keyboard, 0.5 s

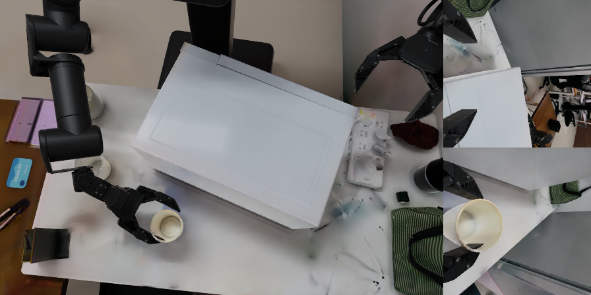R -132 824 18, 76 53 -38, -45 0 -89, 79. L 311 565 233, -46 58 -67, -82 2 57, 108. Camera 915, 0 96 28, 100 0 0

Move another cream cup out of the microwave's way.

R> a114 f7 s15 e22 x19
